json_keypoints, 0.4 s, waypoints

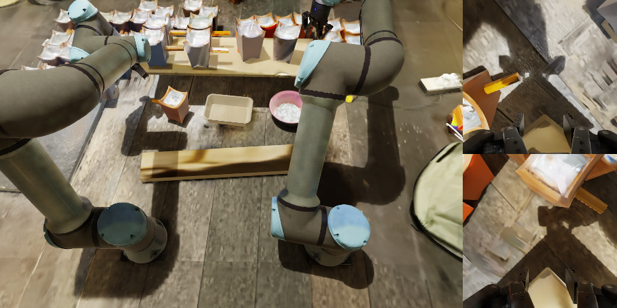R 802 -318 177, -3 2 -100, -73 -68 0, 47. L 613 379 175, 22 -23 -95, 72 69 0, 51. Camera -185 -5 937, 49 2 -87, 2 -100 -1
{"right": {"points": [805.2, -320.5, 296.4, 826.3, -295.3, 176.3, 777.8, -340.7, 176.7]}, "left": {"points": [586.8, 405.7, 289.1, 638.5, 403.1, 175.2, 587.6, 354.1, 175.1]}}

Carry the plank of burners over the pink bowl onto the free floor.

{"right": {"points": [839.8, -316.7, 282.0, 850.3, -301.5, 162.0, 823.0, -327.1, 162.2]}, "left": {"points": [624.9, 399.8, 277.5, 665.2, 384.8, 163.9, 638.0, 358.8, 163.9]}}
